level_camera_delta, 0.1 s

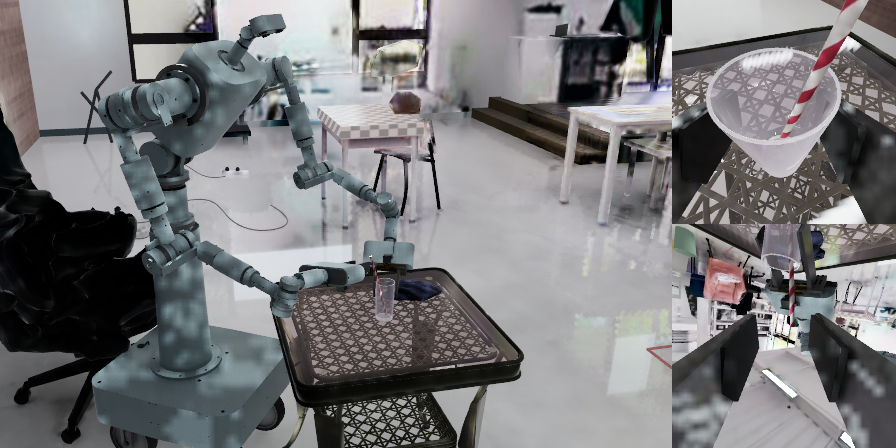R 66 734 1662, 58 20 79, -81 17 56, 40. L 147 853 1742, -13 51 -85, -99 0 15, 57. Camera 943, 0 34 94, 100 0 0

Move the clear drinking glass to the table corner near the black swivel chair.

R500502502500500501499 L500500500500500500493
